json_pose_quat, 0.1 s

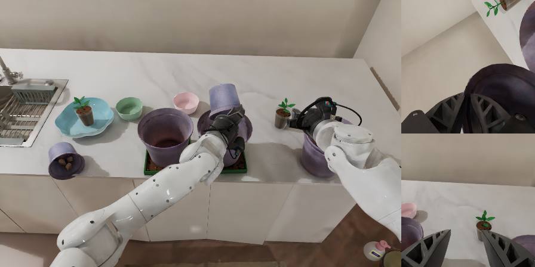R 613 -328 305, 92 7 -38, 7 -100 -1, 34. L 654 -144 279, 87 -50 -3, 23 46 -86, 4. Camera 3 1 877, 67 -3 -74, -3 -100 2
{"right": {"position": [0.613, -0.328, 0.305], "rotation": [0.022, -0.830, -0.027, -0.557], "gripper": 0.034}, "left": {"position": [0.654, -0.144, 0.279], "rotation": [0.498, -0.183, 0.693, -0.489], "gripper": 0.004}}

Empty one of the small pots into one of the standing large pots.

{"right": {"rotation": [0.021, -0.830, -0.027, -0.557], "gripper": 0.035}, "left": {"position": [0.656, -0.141, 0.296], "rotation": [0.444, -0.247, 0.688, -0.518], "gripper": 0.000}}
